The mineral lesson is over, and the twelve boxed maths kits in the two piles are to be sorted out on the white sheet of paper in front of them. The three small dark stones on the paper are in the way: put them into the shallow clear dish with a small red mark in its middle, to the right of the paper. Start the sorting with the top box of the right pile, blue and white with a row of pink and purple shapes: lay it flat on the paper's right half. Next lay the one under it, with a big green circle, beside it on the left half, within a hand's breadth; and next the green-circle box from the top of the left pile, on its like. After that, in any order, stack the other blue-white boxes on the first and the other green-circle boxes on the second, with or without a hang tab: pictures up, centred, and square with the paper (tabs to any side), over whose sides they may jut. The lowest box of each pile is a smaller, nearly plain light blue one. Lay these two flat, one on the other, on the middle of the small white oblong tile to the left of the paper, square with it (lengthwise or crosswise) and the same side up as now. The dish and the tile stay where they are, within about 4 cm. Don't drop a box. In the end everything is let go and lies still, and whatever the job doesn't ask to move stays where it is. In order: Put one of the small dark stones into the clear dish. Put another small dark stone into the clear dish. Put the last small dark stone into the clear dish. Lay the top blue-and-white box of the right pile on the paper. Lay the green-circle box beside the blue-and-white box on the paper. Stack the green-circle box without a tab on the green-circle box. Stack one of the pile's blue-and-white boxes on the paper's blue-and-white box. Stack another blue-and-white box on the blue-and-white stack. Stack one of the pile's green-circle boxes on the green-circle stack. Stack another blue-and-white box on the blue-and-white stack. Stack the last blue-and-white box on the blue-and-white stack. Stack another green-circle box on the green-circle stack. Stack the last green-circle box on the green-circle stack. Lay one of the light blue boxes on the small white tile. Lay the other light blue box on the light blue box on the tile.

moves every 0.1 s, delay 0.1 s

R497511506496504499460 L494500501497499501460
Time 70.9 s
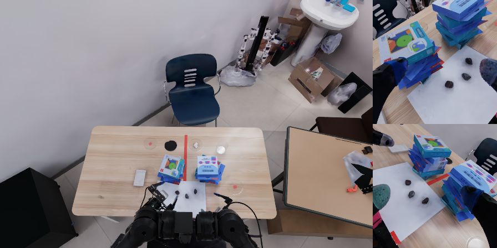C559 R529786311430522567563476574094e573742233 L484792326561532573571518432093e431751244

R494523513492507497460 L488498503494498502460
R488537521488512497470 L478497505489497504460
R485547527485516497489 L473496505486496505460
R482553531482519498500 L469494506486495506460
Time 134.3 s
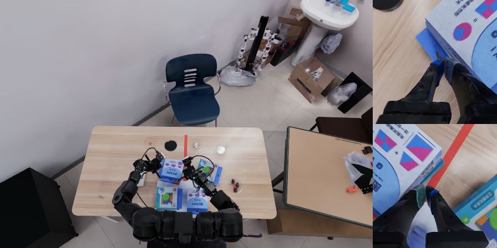C559 R500820362463581545585511551000e553771295 L467821365544584531556500417000e431757301

R480497504 L519496498
R485486500 L519486496501502498500
R489475496500497503500 L521475494501503495500
R496473489502495504500 L528476487501503493500
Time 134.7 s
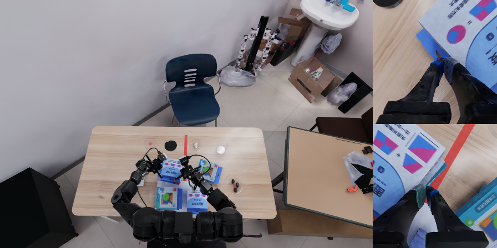C559 R499817362467583544587509549000e553771295 L466817364538587532559504419000e429755300

R503478483503495504500 L535481480501503493500e491495492
R516484467501494504500 L548486462500503494500e491498486
R524485456500493504500 L555486450499503495500
R532490450501492504500 L563491441499503494500
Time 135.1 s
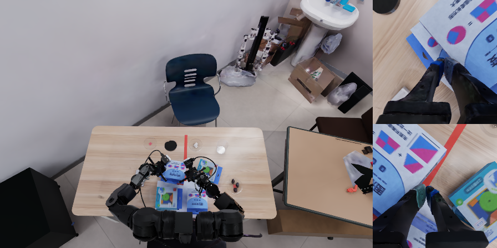C559 R507812355465582545585508552000e561770290 L474812357537586535562506422000e426754296

R532495447501491504500 L564497438499503494500
R533503445500491504500 L564504435499503494500
R532506446500491504500 L563507436498503493500
R524506453500492504500 L556507444498503493500
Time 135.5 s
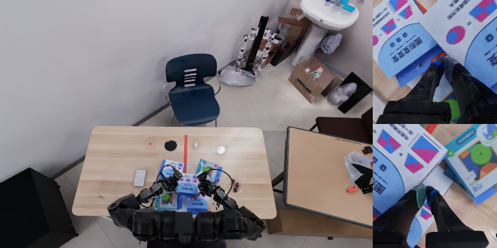C559 R524813336462582542581507558000e580762274 L492813336536585538564507423000e427759290

R517505460499494504500 L548506452498503494500
R504509474500495505500 L535509469499502494500
R495513484500496505500 L526513480499503494500e515514485
R487507491500496506500 L518507491500503495500e510509489
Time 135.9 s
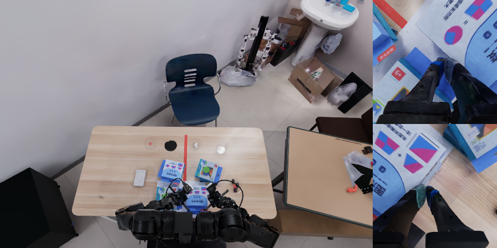C559 R535818324462583541579506561000e588751266 L502819322537586536564505423000e433765285

R485499492499497506500 L516499494500502495500
R484495494500497506500 L515493499501502494500
R484494494500497506500 L514492500501502494500
R484495494500497506500 L515492499501502494500
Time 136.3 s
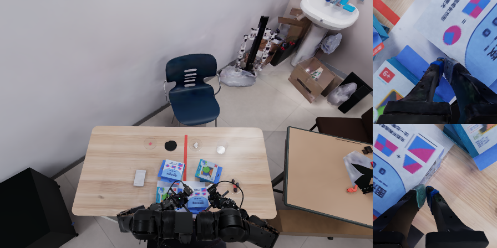C559 R535820324462583540579506562000e588752266 L503822320536586535564504423000e434767283

R484495494500496506500 L515492499501502495500
R484494494500496506500 L514492499501502495500
R484494494500497506500e497503495 L514492500502502494500
R484494494500497506500e497503495 L514492500502502494500
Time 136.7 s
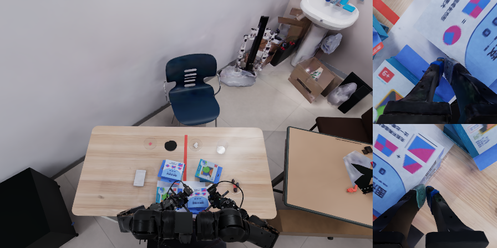C559 R535820324462583541579506562000e588752266 L503822320537586535564504423000e434767283

R483495493500497506500 L514492500501502495500
R483495493500496506500 L513492500501502495500
R483494493499496506500 L514492500501502495500
R484494494499496506500 L514492500502502495500
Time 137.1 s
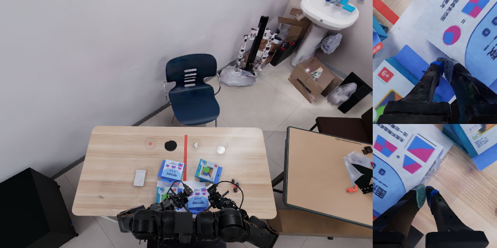C559 R535820324462583541579506561000e587752265 L503822320536587534564504423000e434767283

R484494494499496506500 L514492500502502495500
R484495493500496506500 L514491500502502494500
R484495493500496506500 L514491500501502494500
R484494494500496506500 L514491500502502494500
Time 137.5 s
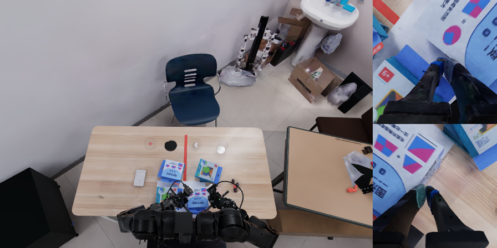C559 R535820324462583541579506561000e587753265 L503822320536587535564504423000e434767283

R484494494499497506500 L514492500501502494500
R484494494499497506500 L514491500502502494500
R483496490500501506500 L514492500502507495500
R482497487500505506500 L513493500502511495500
R481498487500502507500 L511494501501508495500
R482498490500498507500 L512495500501504495500
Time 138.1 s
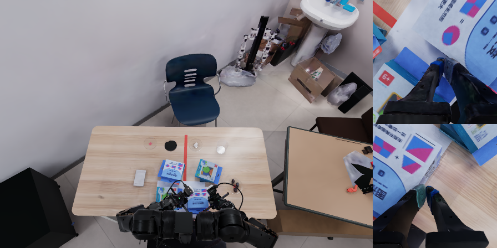C559 R535821322465583544583506556000e587753264 L503823320539587532558504419000e433766284

R489500494500496506500 L509499500501502494500
R494503496499496505500 L505502500501502494500
R502502496499497505500 L498501499501502495500
R510500499500498503500 L491501499500502497500
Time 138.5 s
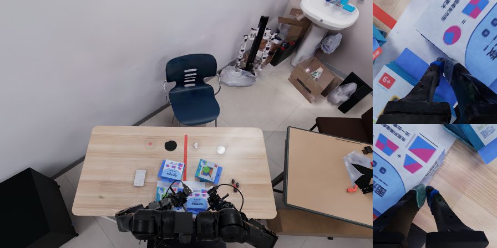C559 R535823322460581542581510558000e587752263 L502824320543584532557502418000e432765283

R510487498 L490488499
R509476498 L491475501e490492494
R496471510500500501500 L492470515e492492500
R488476521 L489474527
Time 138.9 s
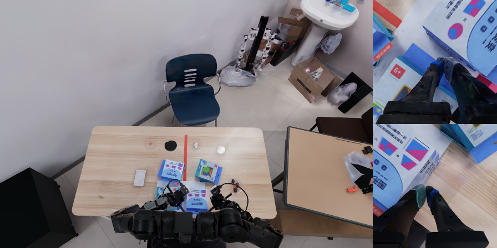C559 R538816322460582541581511558000e589749265 L499817321545584530556499417000e428761284

R476477536502502501500 L476478544
R469479544502503501500 L468479553
R459489544502503502500 L457491556503498501500
R457500542502503501500 L453500554502498501500
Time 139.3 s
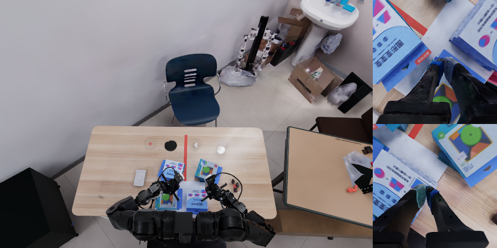C559 R527809338461581544584511554000e582759273 L489810339546583530555500417000e425757288

R456510538500503500500 L451509550
R457512539501503500500 L451510551
R462512534 L456510544
R467512529500502499500 L464509540
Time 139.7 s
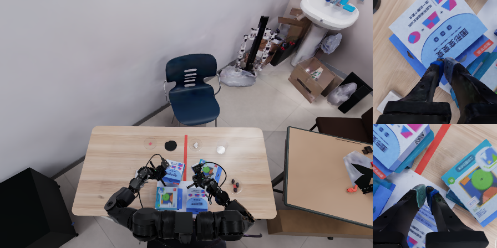C559 R510813353461580546585512551000e566770285 L470815357545584530556500417000e426755295

R478510522 L475507529
R484507515 L483504521
R494504507e489502503 L494502509
R498502502e494502499 L500501503
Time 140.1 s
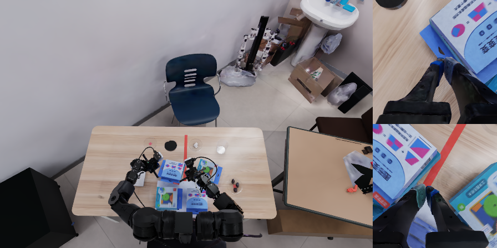C559 R504816359463581546586511550000e558772292 L462817366544584532558501418000e428754300

L503501499e499497503
R501502498 L503501499e499497503
R500502499 L502500500
R501502499
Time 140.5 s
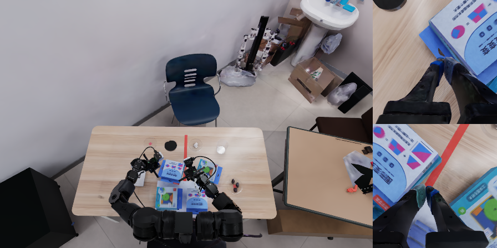C559 R503815360463580547586511550000e557772292 L463817365545584531556500417000e428754301

hold
hold
hold
hold
hold
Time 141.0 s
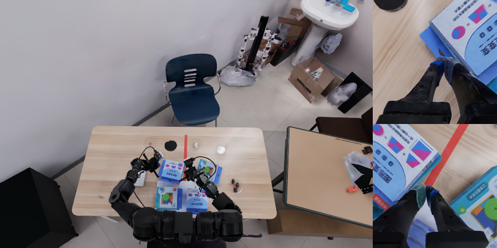C559 R503816360463581546586511550000e556772292 L463817366545584531556500417000e428754301

hold
R498511501500501500500 L501511501
R496522502 L502523502501501500500
R494525500 L506526499
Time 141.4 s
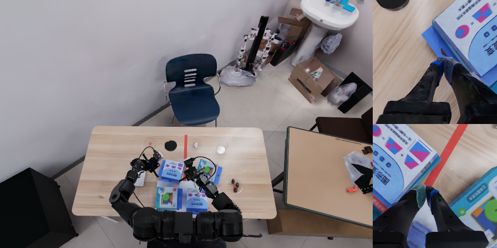C559 R503818361463580547587511549000e556772292 L463819367545583533557502418000e429754301

R493521500 L510521496
R489511502 L513511495e504500505
R486504503 L515506494e500498503
R482497506 L519500495
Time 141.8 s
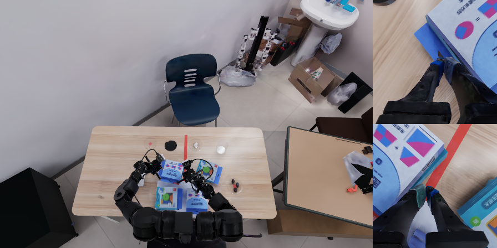C559 R500826360464581546587511548000e551773293 L467826365545584531556501417000e432756303

R481495506 L520496497
R485485502 L519486495
R488474499500498503500 L520476494499503495500
R494469496502496504500 L527473491500503494500
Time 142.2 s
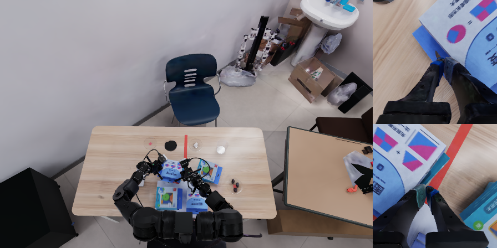C559 R499825361469583545588508546000e549772294 L466824365539586532559504419000e431755302

R500470493503496505500 L532475488501503495500
R511471483502495505500 L543474477501503494500
R517470475501494505500 L549473468500503494500e492496491
R523473466501493504500 L555476458500503494500e493499489
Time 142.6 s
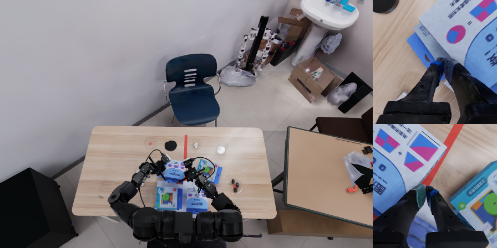C559 R507814356467583545587508549000e560771288 L475814359538586535561505421000e427753299

R525478460501492504500 L556481450500504494500
R525487452500492504500 L556490442499505494500
R524492450501492505500 L555495439499504494500
R522495450500492505500 L553497440498504495500
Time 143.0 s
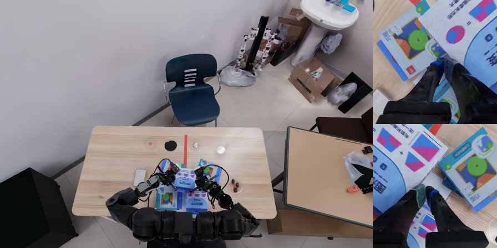C559 R522810339464582544583508555000e576764276 L489810341537585537563506423000e426755294

R521495452500493504500 L552497441498504494500
R514496462501494505500 L545497452499504494500e517523485
R508498469500494505500 L538499459499504494500e517522483
R498503481500496505500 L529504473499503494500
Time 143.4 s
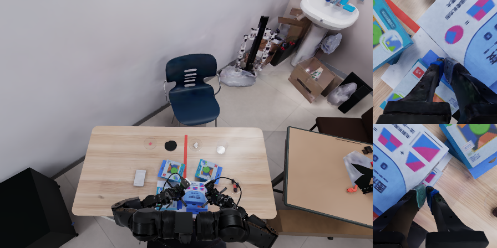C559 R533812324463583541580507560000e587752265 L501812324537586536563506422000e430761290

R492508489500497506500 L523508483499503494500
R487504494500497507500 L518504491500503494500
R485498495500497506500 L516497495500503494500e506506494
R484494497500498506500 L515493497501503495500e505505495
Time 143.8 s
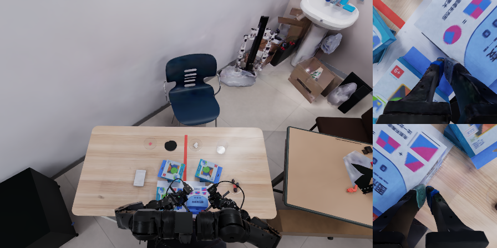C559 R535815322463583541579506560000e589750264 L503816321537586534563504422000e432764287

R484494497500498506500 L515493497501503495500
R484494496500498506500 L515492498501503494500
R484494496500498506500 L515492498501503494500
R485493496500497506500 L515492498501503494500
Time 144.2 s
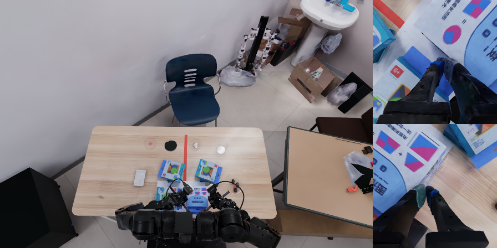C559 R535815322463583541580506560000e589750264 L503816321537587534562504422000e432765286

R484493497500497506500 L515492498501503494500
R484496495500498507500 L515494497501503494500
R485499493500498507500 L515496496501504494500
R490502495500498506500 L510500496501504494500
R495504496500498506500 L505503497501503494500
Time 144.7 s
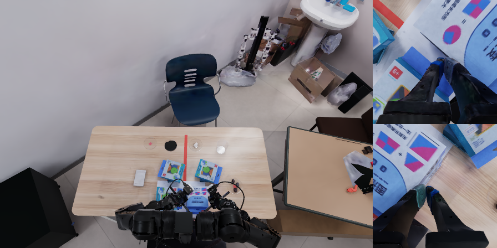C559 R535816322462583542580506560000e589750263 L503817320539586534561504421000e432764285

R501502497500498505500 L497502498501502496500e495498489
R509500498499499504500 L491501499500502497500e492495489
R510487499 L490487500
R511476501 L491475500
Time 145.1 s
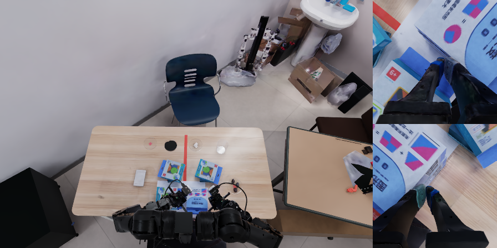C559 R537816321457581540579511561000e590747264 L501817320543584533560501420000e430763284

R503475514501497499500 L498473519500499497500
R501481528501495498500 L501479539501497495500
R506490544503495498500 L504489559502495495500
R513498551504495497500 L511497563500496493500
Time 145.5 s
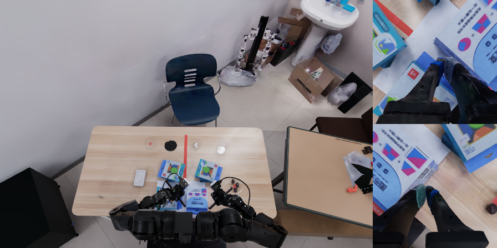C559 R538808329456581537574510567000e592745269 L501810331547582533562496421000e430762288

R521510550503496496500 L516508564499496493500
R523518546502496497500 L519516562499495493500
R524522541501496496500 L520519554499496494500
R523521539501497496500 L519519550498496495500
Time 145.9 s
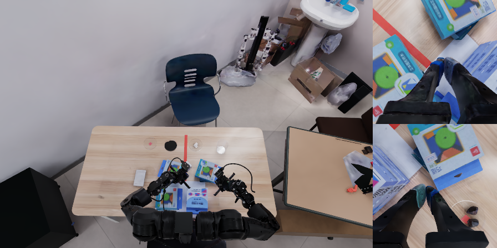C559 R547814346457583536569504573000e587753277 L508816354552578533565489425000e442765299

R519517534501497498500 L517516543498497495500e539502525
R516514530501498498500 L515513537499497495500
R512510522 L511510526499498497500
R508507516501499499500 L507507519499499498500
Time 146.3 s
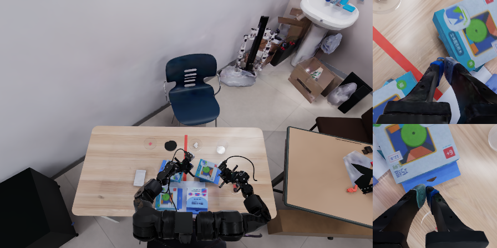C559 R553820357458584535566501575000e583757286 L514821368556576533567483428000e454765308

R504503508e501495511 L504502511
R501501504e503494507 L502500504
R500499502 L502499500
R500498503 L503499499
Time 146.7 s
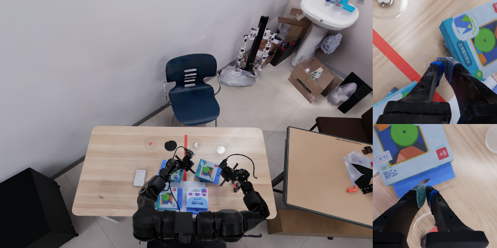C559 R554822359458584534564501576000e582757289 L514822371556576534567482428000e458764310

R500498502 L503499499
R500498502 L503499499
R500499502 L502499500
hold
